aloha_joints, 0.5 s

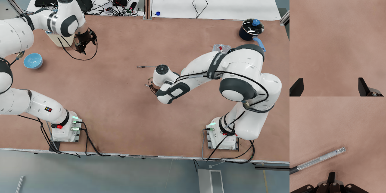R joints 70 20 -7 -139 7 160 102, 229 -89 18, 1 0 -100, -70 -72 -1, 0. L joints -22 -15 0 -138 0 123 -78, 421 366 258, 0 0 -100, 84 -54 0, 89. Camera -249 -24 1133, 38 2 -93, 5 -100 0
[-0.380, -0.255, -0.005, -2.413, -0.007, 2.149, -1.364, 1.00, 1.226, 0.347, -0.119, -2.425, 0.123, 2.786, 1.783, 0.00]

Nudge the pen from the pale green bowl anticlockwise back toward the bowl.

[-0.380, -0.255, -0.005, -2.413, -0.007, 2.149, -1.364, 1.00, 1.144, 0.365, -0.125, -2.405, 0.145, 2.770, 1.656, 0.00]
